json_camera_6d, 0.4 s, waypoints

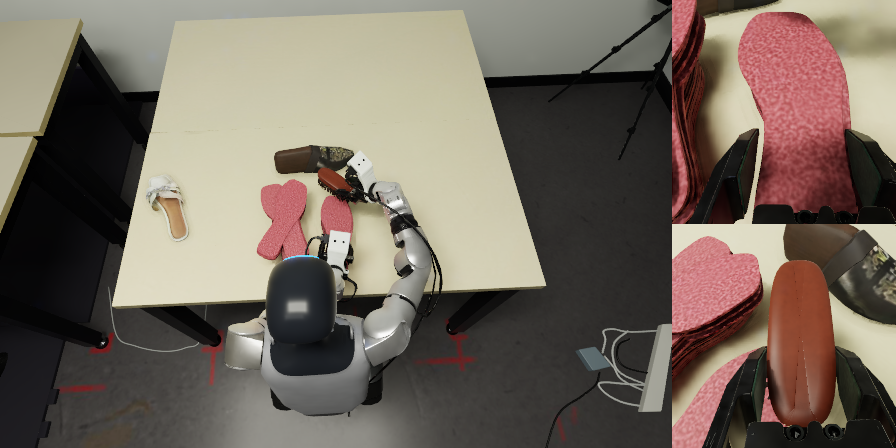R 17 -105 1071, -68 -20 70, 62 -66 42, 43. L 2 53 1055, 6 -55 83, 99 15 3, 58. Camera 1031, -1 -46 -89
{"right": {"position": [0.017, -0.105, 1.071], "rotation": [-0.382, -0.722, -0.578, 0.623, -0.663, 0.416], "gripper": 0.043}, "left": {"position": [0.002, 0.053, 1.055], "rotation": [0.138, -0.821, -0.553, 0.988, 0.149, 0.026], "gripper": 0.058}}

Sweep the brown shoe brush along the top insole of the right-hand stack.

{"right": {"position": [0.026, -0.104, 1.053], "rotation": [-0.395, -0.704, -0.590, 0.594, -0.686, 0.420], "gripper": 0.000}, "left": {"position": [0.002, 0.054, 1.054], "rotation": [0.143, -0.821, -0.553, 0.988, 0.152, 0.031], "gripper": 0.045}}
